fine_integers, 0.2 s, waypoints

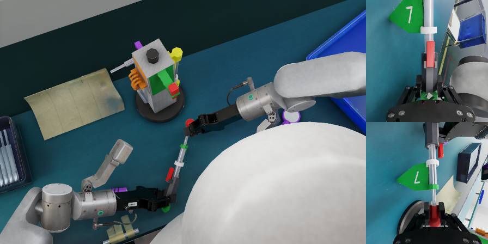R 296 -23 107, 10 83 -56, 10 55 83, 15. L 185 84 52, -19 -85 -48, -61 -29 74, 24. Camera 86 84 1034, 25 -10 -96, -37 -93 0
29634,-2256,10652,2108,27320,14616,1519,18513,8424,5219,19272,-7902,2084,2374

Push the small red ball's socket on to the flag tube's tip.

28948,-1900,10403,1563,26948,15228,0,18805,8137,5390,19249,-7910,2116,0
